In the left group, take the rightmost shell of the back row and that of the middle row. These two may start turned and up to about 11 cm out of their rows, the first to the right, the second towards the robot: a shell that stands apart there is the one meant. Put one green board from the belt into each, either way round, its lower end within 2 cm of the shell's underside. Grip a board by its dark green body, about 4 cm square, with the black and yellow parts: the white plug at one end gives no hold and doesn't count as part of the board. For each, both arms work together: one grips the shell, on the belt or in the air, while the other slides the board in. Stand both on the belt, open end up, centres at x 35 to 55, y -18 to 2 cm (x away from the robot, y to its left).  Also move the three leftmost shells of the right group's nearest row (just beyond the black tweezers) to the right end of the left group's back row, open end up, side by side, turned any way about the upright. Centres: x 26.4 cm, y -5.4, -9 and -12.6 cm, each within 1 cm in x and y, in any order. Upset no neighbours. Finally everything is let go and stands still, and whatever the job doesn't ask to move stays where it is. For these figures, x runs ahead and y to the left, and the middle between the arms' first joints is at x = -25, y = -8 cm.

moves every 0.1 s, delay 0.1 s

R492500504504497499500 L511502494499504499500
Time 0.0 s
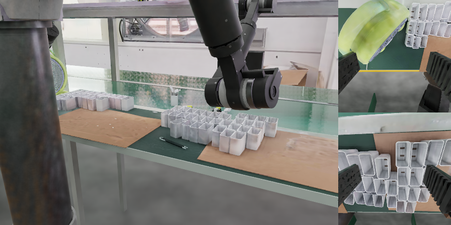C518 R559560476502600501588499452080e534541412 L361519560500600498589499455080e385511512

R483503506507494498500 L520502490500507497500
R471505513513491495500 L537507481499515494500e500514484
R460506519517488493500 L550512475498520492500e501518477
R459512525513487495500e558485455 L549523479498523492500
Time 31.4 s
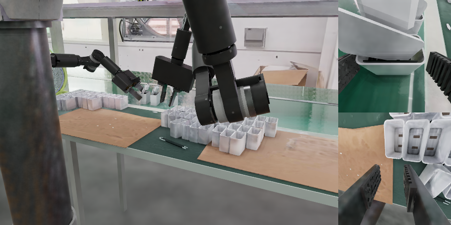C518 R496569477479597511584524451028e531545402 L470584562573565479472500404080e360534512

R524500463490523483495 L479483507
R521499473494516487500e561441516 L484487506
R517498483496509490500 L489492504
R507499492498505495500 L494496502
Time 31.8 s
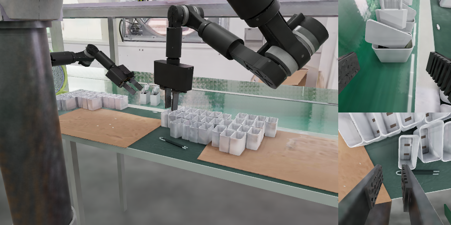C518 R502569464498600502567503426023e561523405 L464578564573565479472500404080e356536512

R502499500 L498499501
hold
hold
hold
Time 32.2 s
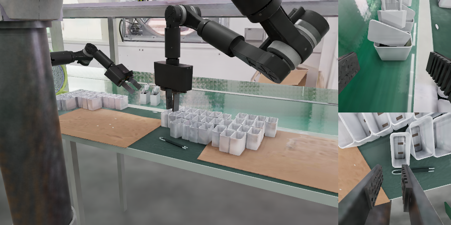C518 R502569463500600501565500424023e562521406 L463577564573565479473500404080e355537512

R501504501
R503507503500498500500
R505513505500496500500
R506518507500496500500e507494498
R504520504e506494498
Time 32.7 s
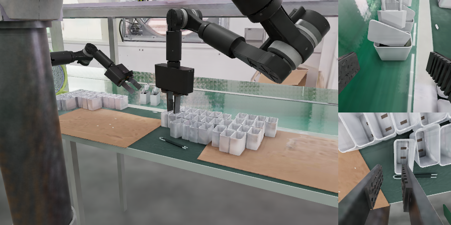C518 R503573465500600501568501427023e563521406 L463577564573565479473500404080e355537512

R505518502
R502517500
R501517499
R500514498
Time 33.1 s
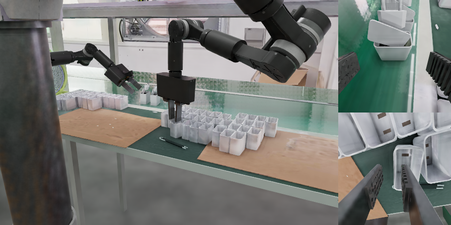C518 R505580467500600502569501427023e564520405 L463577564573565479473500404080e355537512

R500510498e504495501
R500506499e505492503
R502502500
R501500501500500500477
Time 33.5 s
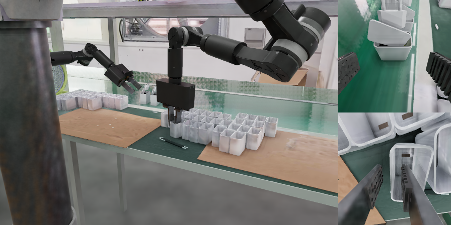C518 R504584466500600501569501428023e564520404 L463577564573565479473500404080e355537512

R500500500500500500477
R500500500500500500494
hold
hold
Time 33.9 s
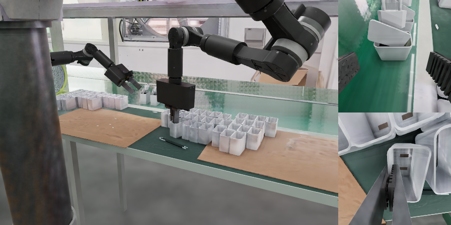C518 R504584466500600501569501428002e564520404 L463577564573565479473500404080e355537512

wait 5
R498497499
R497493499
R485490504500496500499
R474488508500492500499
R458490517501486501499e477500538
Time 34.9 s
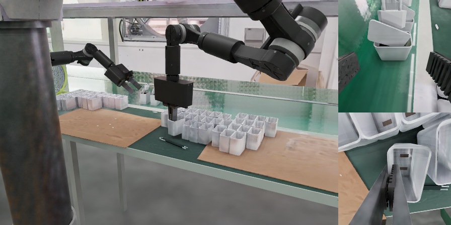C518 R501582466500600500571500430002e562519408 L463577564573565479473500404080e355537512

R446493524501481501499e466501547
R445494529500481500499
R447495532500483500499
R461498544501489500499
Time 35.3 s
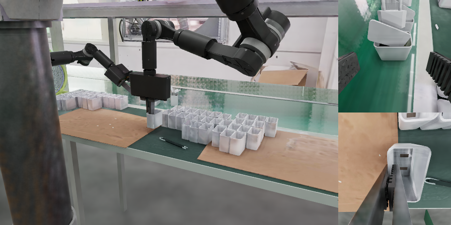C518 R481579476500600500587500450002e549520425 L462577564573565479473500404080e355537512

R475500554501495501499
R483501558
R486502560e460494529
R487502560e457492529
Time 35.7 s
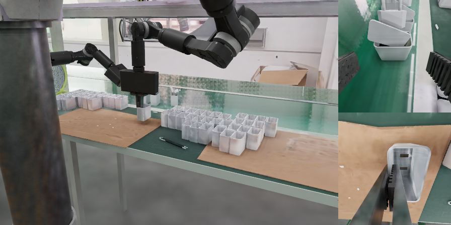C518 R472580498500600501591500458002e534517440 L462577564573565479473500404080e355537512

R484502559
R488502553
R490501546
R493502531
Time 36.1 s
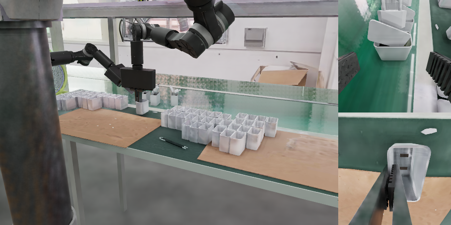C518 R468583522500600501590500457002e519511451 L462577564573565479473500404080e355537512

R496502518
R498504509
R498505503
R499503501
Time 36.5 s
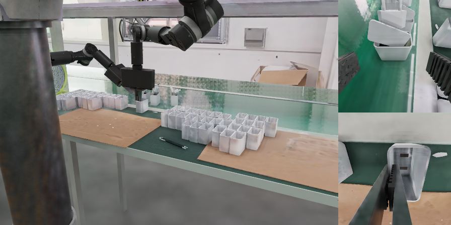C518 R467584530500600501590501457002e512507456 L462577564573565479473500404080e355537512

hold
R500501500500500500520
R500500500500500500520
R499500500500500500509
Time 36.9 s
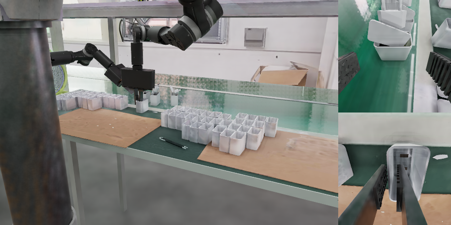C518 R467584530500600501590500457017e512507456 L462577564573565479473500404080e355537512

hold
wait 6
R500497500503500498500
R500494500506500497500
R500488499510500496500
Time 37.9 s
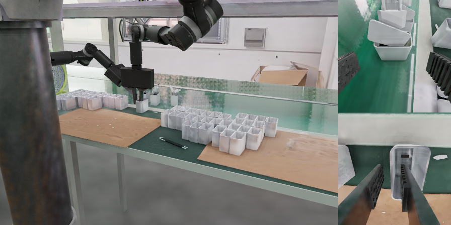C518 R467584531501600503590500457021e512507456 L462577564573565479473500404080e355537512

R501482498513500494500
R505480491511499494500
R509481486508499496500
R522488470503501499500
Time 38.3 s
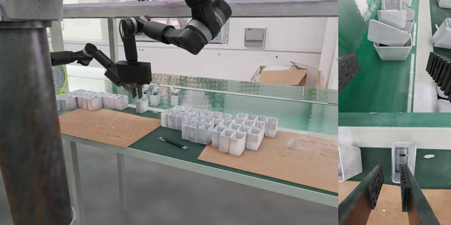C518 R467576529508598519590501457021e519510452 L462577564573565479473500404080e355537512

R533494455498502501500
R539498449496502502500
R540498448496502502500e542516462
R541498448496502502500e540515459
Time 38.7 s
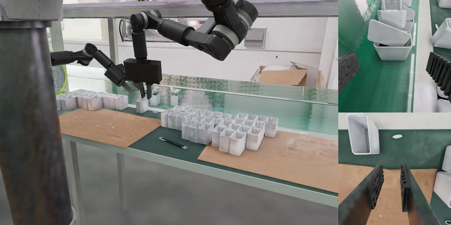C518 R479572509508598518589501455021e538513441 L462577564573565479473500404080e355537512

R539500446495503502500
R541499446495503502500
R541498447496502502500
R541498447496502501500
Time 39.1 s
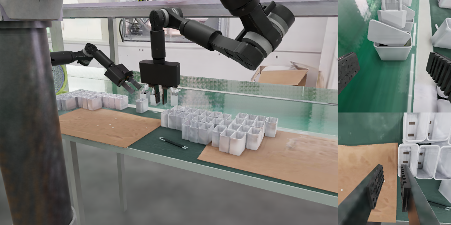C518 R495571487504599511588502453021e555516423 L462577564573565479473500404080e355537512

R541498446495503501500
R541498447495503502500
R541498447495503502500
R533499459496503500500
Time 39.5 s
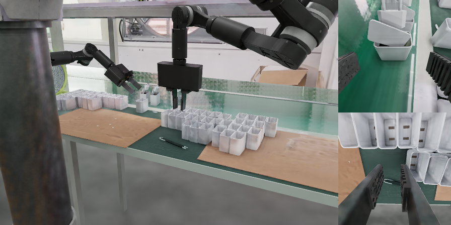C518 R508569467501600505587502450021e569513406 L462577564573565479473500404080e355537512

R527498472497502499500
R515498487
R508499497e507485500
Re503492502
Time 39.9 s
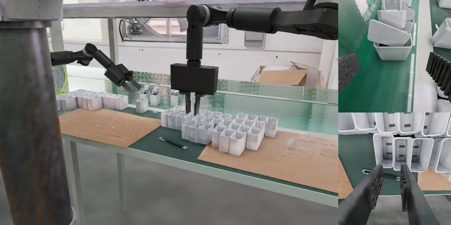C518 R518569454500600500586500448021e582496396 L462577564573565479473500404080e355537512

R502499500
hold
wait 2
R501503502
R502506505
